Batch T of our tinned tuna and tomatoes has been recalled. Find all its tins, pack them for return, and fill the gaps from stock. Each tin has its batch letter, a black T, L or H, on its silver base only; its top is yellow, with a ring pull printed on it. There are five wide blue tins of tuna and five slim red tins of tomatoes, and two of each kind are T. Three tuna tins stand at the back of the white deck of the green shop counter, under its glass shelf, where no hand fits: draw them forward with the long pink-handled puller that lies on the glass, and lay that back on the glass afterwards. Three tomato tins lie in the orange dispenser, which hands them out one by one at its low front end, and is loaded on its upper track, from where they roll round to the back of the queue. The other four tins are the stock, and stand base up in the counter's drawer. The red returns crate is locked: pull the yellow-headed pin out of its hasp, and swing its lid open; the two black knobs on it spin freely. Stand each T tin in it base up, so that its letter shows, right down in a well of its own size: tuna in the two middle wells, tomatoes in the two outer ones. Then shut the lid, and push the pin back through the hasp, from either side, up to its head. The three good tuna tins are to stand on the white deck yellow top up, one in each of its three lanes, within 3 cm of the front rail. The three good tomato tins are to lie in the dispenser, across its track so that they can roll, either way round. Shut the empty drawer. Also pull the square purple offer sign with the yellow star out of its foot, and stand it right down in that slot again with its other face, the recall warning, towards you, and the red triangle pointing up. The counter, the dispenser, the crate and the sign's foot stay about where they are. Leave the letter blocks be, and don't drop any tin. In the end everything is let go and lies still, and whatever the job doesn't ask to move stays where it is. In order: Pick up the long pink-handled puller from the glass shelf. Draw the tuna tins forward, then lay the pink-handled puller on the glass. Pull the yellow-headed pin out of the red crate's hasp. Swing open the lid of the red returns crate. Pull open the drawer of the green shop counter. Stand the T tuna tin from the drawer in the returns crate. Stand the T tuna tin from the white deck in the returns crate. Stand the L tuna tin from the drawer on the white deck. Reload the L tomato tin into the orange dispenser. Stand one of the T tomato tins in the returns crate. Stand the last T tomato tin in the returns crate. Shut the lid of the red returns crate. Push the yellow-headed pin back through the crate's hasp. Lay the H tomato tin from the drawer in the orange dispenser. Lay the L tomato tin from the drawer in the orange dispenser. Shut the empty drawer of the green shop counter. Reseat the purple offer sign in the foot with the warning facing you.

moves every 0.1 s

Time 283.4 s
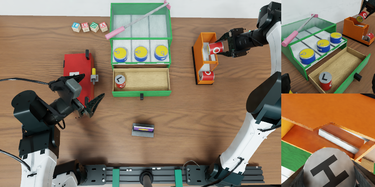C572 R583660349450582527518541411044 L467638300569521570571501430093

R494497504494513507490
R487497502498505506490
R490496501499502505490
R492494500500501504490
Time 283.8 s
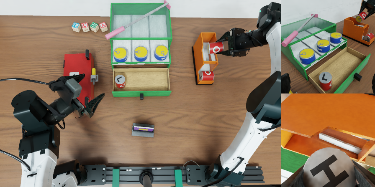C572 R583661350450582528510537408044 L467638300569521570571501430093

R495493500501501503490
R495492500
R495492500
R496492500
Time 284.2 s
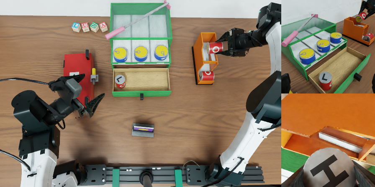C572 R582661349449581527508537407044 L467638300569521570571501430093

R497493500
R498493500
R499493501
R500493501
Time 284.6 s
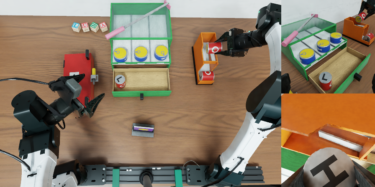C572 R581661349448581527508537407044 L467638300569521570571501430093

R500493501
R500493500
R500493500
R500493500
R500495500
R500497500
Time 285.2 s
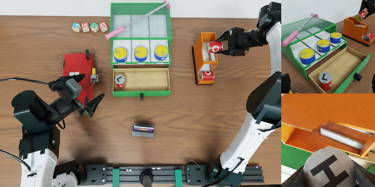C572 R581660350448580529508538408044 L467638300569521570571501430093

hold
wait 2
R499507500502499500490
R498513500505498501490
R498517498502498502490
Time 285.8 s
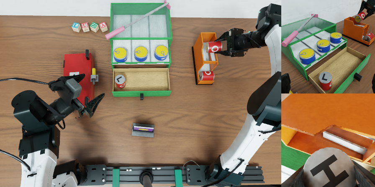C572 R581662350448580531508541409044 L467638300569521570571501430094

R498518497498499503490
R496514499498499502490
R494515499
R495514498497499501490
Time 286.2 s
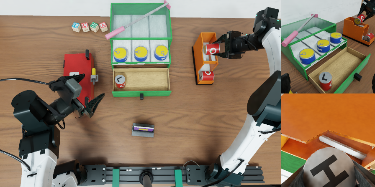C572 R580665350447579531509541409044 L467638300569521570571501430094

R496510498497499501490
R500509499
R501512499497500501490
R502514499496500502490
R502517499496500502490
R502516499496500502490
R502516499496500502490
R502516499496500501490
R502516499496500501490
R502516499496500501490
R502516499496500501490
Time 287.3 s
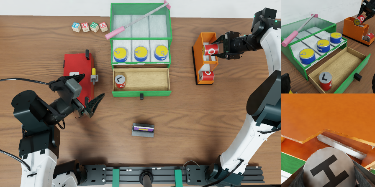C572 R579665350447579530509541409044 L467638300569521570571501430094

R502516499496500501490
R502514500497500501490
R501510500
R500504501
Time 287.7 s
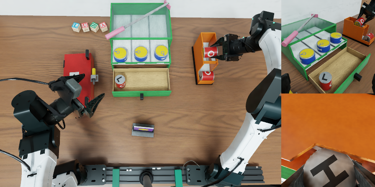C572 R580669349446580528508538408044 L467638300569521570571501430094

hold
hold
hold
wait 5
R499499501500500500514
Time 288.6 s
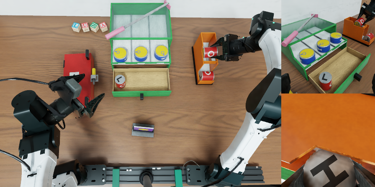C572 R580669349446580528509538408044 L467638300569521570571501430094

R499499501500500500510
R499499500500500500508
R502501499
R503478498505501498500
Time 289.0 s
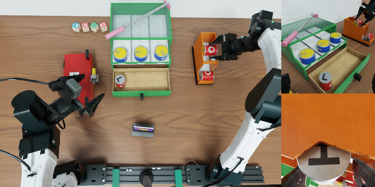C572 R579668350445579528509539408053 L467638300569521570571501430094

R502454497510501496500
R489447491518490493500
R476443485525480491500
R459459478528468489500
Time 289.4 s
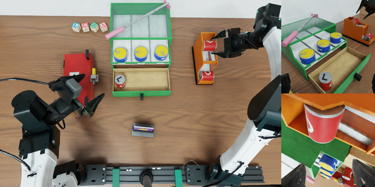C572 R577658349446577535517550415053 L467638300569521570571501430094

R448476474528461488500
R446488472528458488500
R447490472530457489500
R450488473533457489500
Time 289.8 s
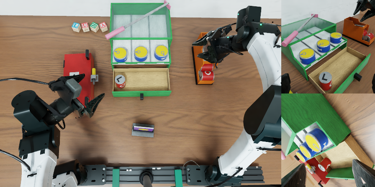C572 R558655343439573531552566446053 L467638300569521570571501430094

R450488474534457490500
R450489475535457491508
R450492476535458492508
R451494476536458493505
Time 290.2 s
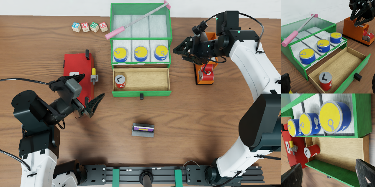C572 R538654337431569525572570505061 L467638300569521570571501430094

R451494476537459494500
R450506477535459496500
R449519478532459496500
R448522479532460497500
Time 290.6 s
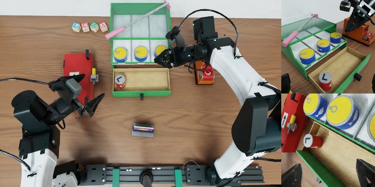C572 R519656333425563517560555559061 L467638300569521570571501430094

R448526480532460498500
R446523483534461499500
R443517487537461501500
R440518486537462502500
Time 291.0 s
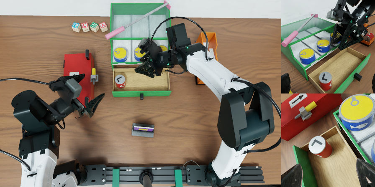C572 R499663329419559507526526593061 L467638300569521570571501430094

R439520486537462503500
R446515490535467504500
R454509494533471505500
R478512493517483503500
